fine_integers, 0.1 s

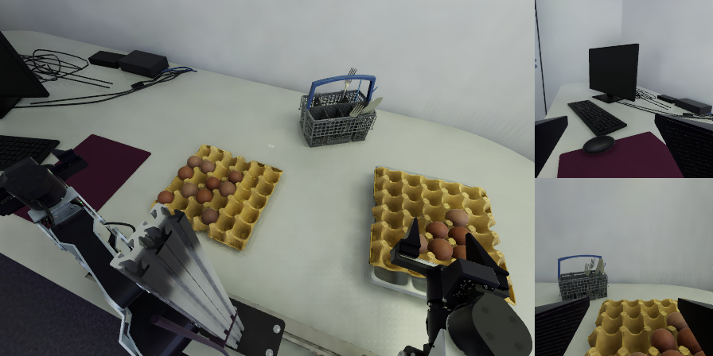R 241 -293 212, 100 0 -3, 0 -100 0, 88. L 89 538 225, 34 94 -2, 94 -34 2, 88. Camera -61 -66 627, 58 22 -79, 35 -94 0
24136,-29315,21204,-22551,-11,-21804,8780,8880,53798,22454,-14735,-10511,-14614,8780

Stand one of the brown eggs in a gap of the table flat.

24136,-29323,21204,-22549,-14,-21803,8780,8921,53909,22335,-14726,-10559,-14663,8780
